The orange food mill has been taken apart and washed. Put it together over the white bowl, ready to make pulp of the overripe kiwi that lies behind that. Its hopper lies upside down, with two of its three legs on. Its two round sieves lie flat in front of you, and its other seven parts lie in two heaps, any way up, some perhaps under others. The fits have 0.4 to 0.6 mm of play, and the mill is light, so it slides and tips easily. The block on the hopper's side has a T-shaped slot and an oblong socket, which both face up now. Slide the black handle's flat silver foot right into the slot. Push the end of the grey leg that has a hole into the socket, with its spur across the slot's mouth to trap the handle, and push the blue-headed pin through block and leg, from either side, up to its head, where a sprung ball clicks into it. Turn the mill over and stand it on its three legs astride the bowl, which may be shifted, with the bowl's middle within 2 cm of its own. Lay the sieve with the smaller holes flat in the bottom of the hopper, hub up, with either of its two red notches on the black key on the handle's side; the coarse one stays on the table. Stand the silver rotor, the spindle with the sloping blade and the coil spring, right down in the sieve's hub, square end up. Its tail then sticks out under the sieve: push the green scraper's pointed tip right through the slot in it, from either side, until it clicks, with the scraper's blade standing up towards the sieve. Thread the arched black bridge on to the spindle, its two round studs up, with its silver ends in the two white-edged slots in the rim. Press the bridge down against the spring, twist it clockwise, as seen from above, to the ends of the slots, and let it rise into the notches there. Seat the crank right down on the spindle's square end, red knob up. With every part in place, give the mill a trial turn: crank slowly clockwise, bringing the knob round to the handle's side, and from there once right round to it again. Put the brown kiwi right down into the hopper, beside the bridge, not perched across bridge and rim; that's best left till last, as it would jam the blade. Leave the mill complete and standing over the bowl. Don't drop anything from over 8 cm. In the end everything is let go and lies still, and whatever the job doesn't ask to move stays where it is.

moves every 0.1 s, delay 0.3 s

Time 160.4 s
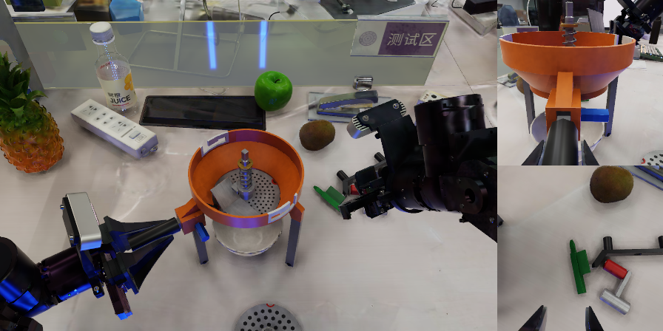C550 R544623342473576559590498544025 L477621324588497547547501412020

R502519507496492497500
R500515506497494498500
R498512506499495499500
R498511505499496499500
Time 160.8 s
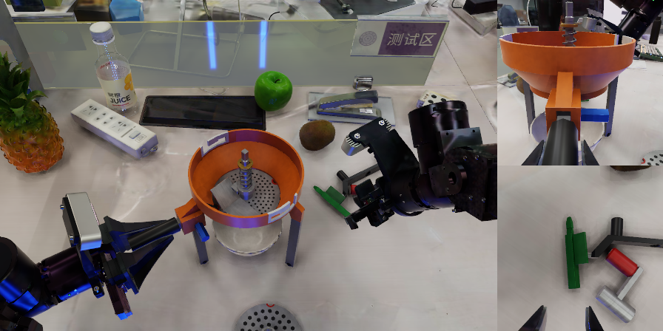C550 R547635345470583547584500554025 L477621324588497547547501412020

R498508505499496499500
R499505506500497499500
R499505504500497499500
R499504504
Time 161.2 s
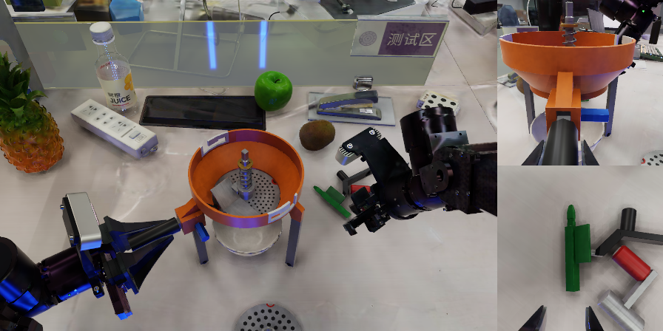C550 R547641346469586541581501558025 L477621324588497547547501412020

R499503504500497500500
R497502504
R496501503500497500500
R496499502
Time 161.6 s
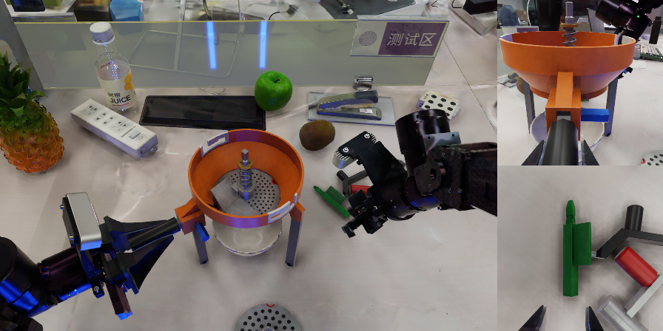C550 R546644346469587539580501560025 L477621324588497547547501412020

R496498502
R497497502
R498497502
R497497502
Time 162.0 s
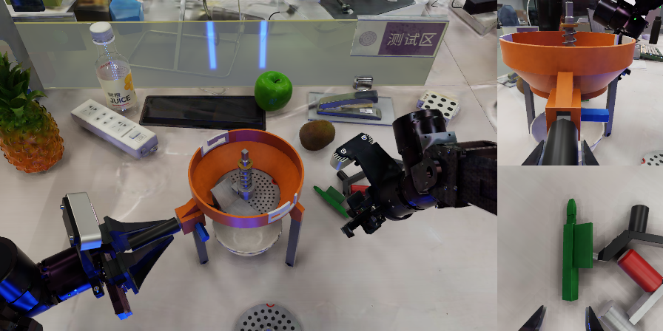C550 R546646347469587537579502561025 L477621324588497547547501412020

R498497502
R498497502
R499498502
R499498502
R499499501
hold
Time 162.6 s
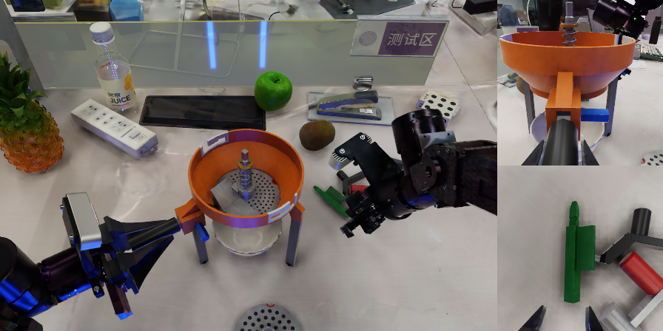C550 R546645347468587537578502562025 L477621324588497547547501412020

hold
hold
hold
R499504501
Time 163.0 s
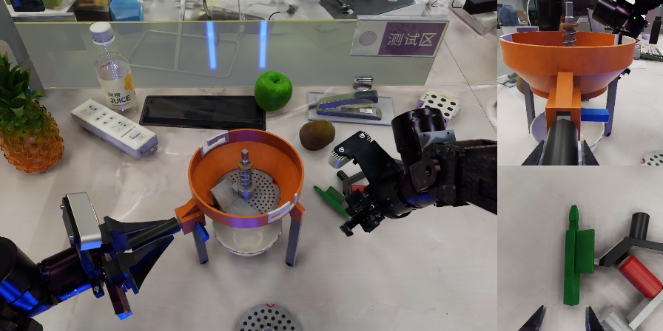C550 R545645347468587538578502562025 L477621324588497547547501412020

R498509503501500499500
R497515504
R498519504
R500517504
R501515504
R501509503
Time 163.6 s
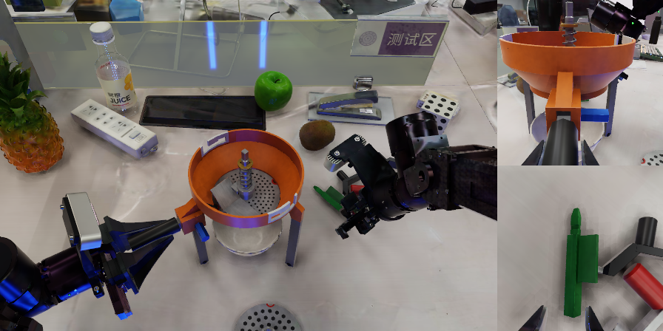C550 R544648348468587538577501563025 L477621324588497547547501412020

R501506501
R502503500
R502503500
R502503500500501499475
